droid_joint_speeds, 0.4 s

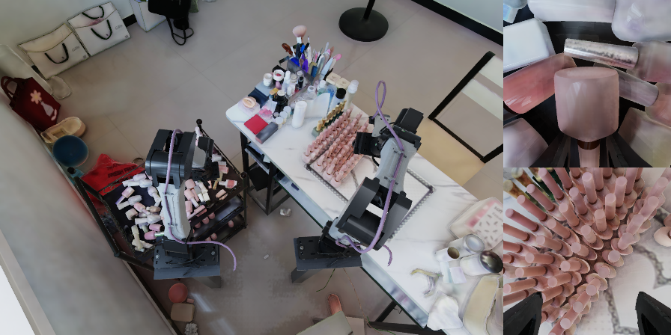R joints -36 77 59 -46 -20 -20, 289 -368 276, 54 4 -84, -16 -98 -14, 64. L joints -10 119 46 -3 -3 -15, 334 178 24, 25 1 -97, 9 -100 1, 24. Camera -176 21 1067, 46 -2 -89, -6 -100 -1

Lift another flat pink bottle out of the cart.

[0.00, 0.00, 0.00, 0.00, 0.00, 0.00, 0.29, 0.00, 0.02, -0.06, 0.08, 0.00, 0.00, 0.72]
